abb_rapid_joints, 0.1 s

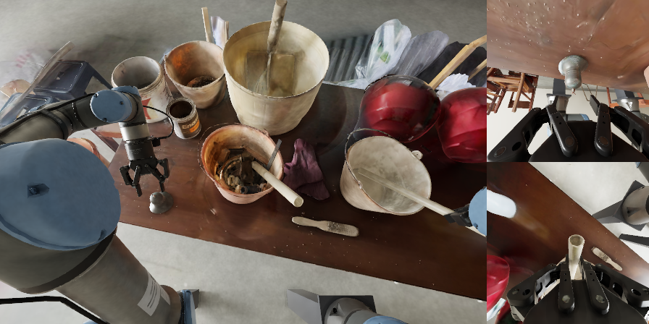R joints -107 -67 -123 -80 90 137, 269 -521 237, 0 0 -100, -43 90 0, 21. L joints -74 -116 -100 -106 94 1, 377 291 96, -77 -15 -62, 20 -98 -1, 67. Camera 151 1 790, 43 -1 -90, 0 -100 0
T_ROB_R: MoveAbsJ [-106.5,-66.8,-123.4,-79.7,90.0,137.0], vmax, fine, tool0;
T_ROB_R: g_MoveTo 21.1;
T_ROB_L: MoveAbsJ [-73.9,-115.5,-99.5,-106.2,94.0,1.4], vmax, fine, tool0;
T_ROB_L: g_MoveTo 66.5;

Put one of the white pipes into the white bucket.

T_ROB_R: MoveAbsJ [-106.0,-67.2,-124.1,-78.5,89.9,137.5], vmax, fine, tool0;
T_ROB_R: g_MoveTo 0.0;
T_ROB_L: g_MoveTo 66.9;
